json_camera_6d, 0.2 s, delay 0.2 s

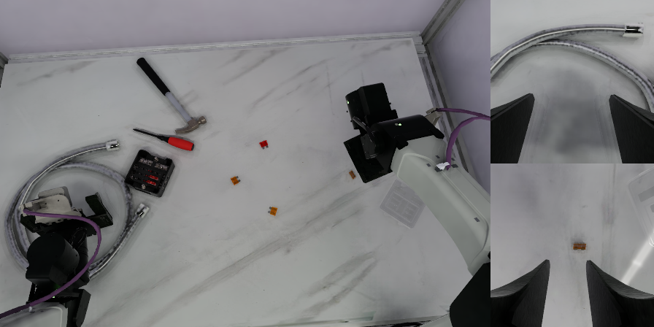R 256 -6 739, 38 3 93, 39 90 -19, 42. L -364 82 729, -31 -77 56, 95 -25 19, 84. Camera 763, 1 -35 -94
{"right": {"position": [0.256, -0.006, 0.739], "rotation": [0.842, -0.429, -0.327, 0.386, 0.903, -0.189], "gripper": 0.042}, "left": {"position": [-0.364, 0.082, 0.729], "rotation": [0.004, -0.586, -0.810, 0.949, -0.252, 0.188], "gripper": 0.084}}

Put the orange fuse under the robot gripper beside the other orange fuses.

{"right": {"position": [0.254, 0.000, 0.755], "rotation": [0.858, -0.430, -0.283, 0.375, 0.898, -0.229], "gripper": 0.042}, "left": {"position": [-0.365, 0.081, 0.729], "rotation": [0.004, -0.586, -0.811, 0.949, -0.253, 0.187], "gripper": 0.084}}
